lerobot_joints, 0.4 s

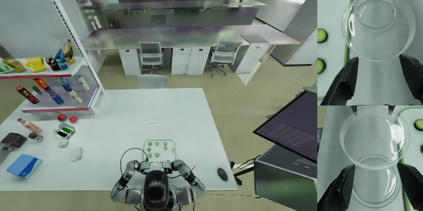R joints -18 -38 27 -35 1 46 65, 189 -31 67, 0 71 -70, 100 -1 -1, 57. L joints -9 49 -12 -34 0 37 -77, 188 80 60, 0 -69 -73, -100 -1 1, 57. Camera -41 -18 1124, 64 1 -76, 0 -100 -2
{"right_j1.pos": -18.4, "right_j2.pos": -37.9, "right_j3.pos": 26.9, "right_j4.pos": -34.6, "right_j5.pos": 0.9, "right_j6.pos": 45.6, "right_j7.pos": 65.2, "right_grip.pos": 69, "left_j1.pos": -9.1, "left_j2.pos": 48.6, "left_j3.pos": -11.8, "left_j4.pos": -34.0, "left_j5.pos": 0.2, "left_j6.pos": 37.1, "left_j7.pos": -76.6, "left_grip.pos": 69}

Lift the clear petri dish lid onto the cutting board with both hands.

{"right_j1.pos": -30.4, "right_j2.pos": -19.2, "right_j3.pos": 43.5, "right_j4.pos": -31.2, "right_j5.pos": -5.2, "right_j6.pos": 61.1, "right_j7.pos": 55.2, "right_grip.pos": 69, "left_j1.pos": 0.0, "left_j2.pos": 58.1, "left_j3.pos": 0.6, "left_j4.pos": -13.6, "left_j5.pos": -11.2, "left_j6.pos": 7.2, "left_j7.pos": -82.5, "left_grip.pos": 68}
